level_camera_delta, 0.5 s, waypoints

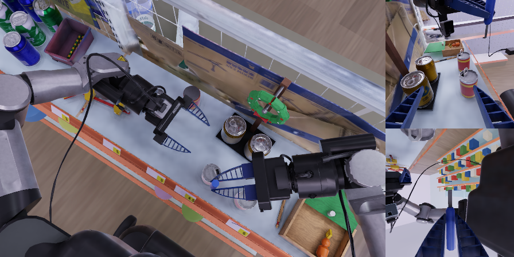R 53 624 59, -94 34 -7, 7 0 -100, 15. L 9 721 198, 81 20 -55, -58 10 -81, 84. Camera 843, 0 96 29, 100 0 0

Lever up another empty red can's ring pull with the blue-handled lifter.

R500500500500500500485 L378524619493415515501
